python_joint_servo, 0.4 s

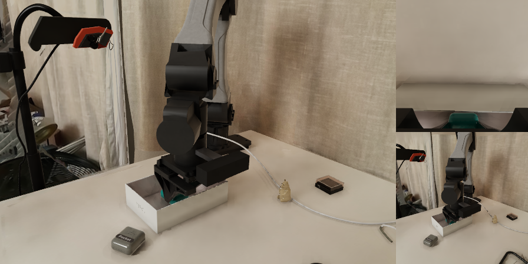R joints -45 103 62 -50 0 -51, 167 -214 24, -1 1 -100, 12 -99 -1, 39. Camera 661 -483 363, -79 51 -35, 54 84 1
arm.servo_j([-0.780, 1.790, 1.074, -0.875, 0.001, -0.896])
arm.gripper.move(0.039)

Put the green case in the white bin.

arm.servo_j([-0.778, 1.616, 1.075, -0.926, 0.007, -0.893])
arm.gripper.move(0.056)
